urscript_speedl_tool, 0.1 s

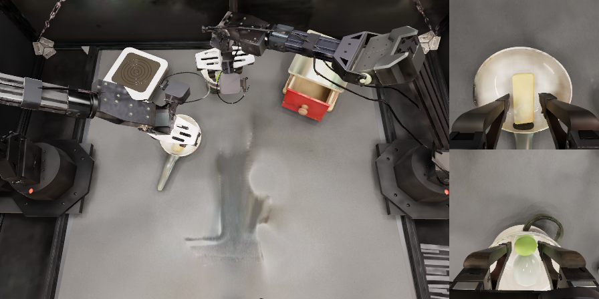R -25 734 493, -9 99 6, -98 -8 -19, 38. L -139 731 304, 13 97 19, 94 -6 -34, 34. Camera 766, -2 94 35, 100 3 0

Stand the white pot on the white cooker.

speedl(in_tool([-0.006, 0.004, -0.059, 0.00, 0.00, 0.00]), a=5) # right
rq_move(73) # right
speedl(in_tool([-0.001, 0.002, -0.067, 0.00, 0.00, 0.00]), a=5) # left
rq_move(84) # left
